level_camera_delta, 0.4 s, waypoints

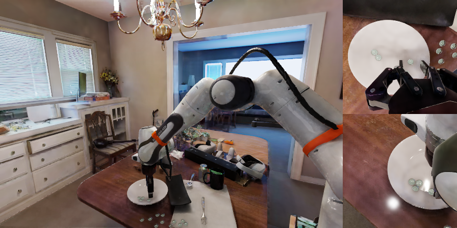R -108 566 750, 2 100 -4, 21 -4 -98, 50. Camera 621, 0 20 98, 100 0 0

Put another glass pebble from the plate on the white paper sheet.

R492512502495501500499
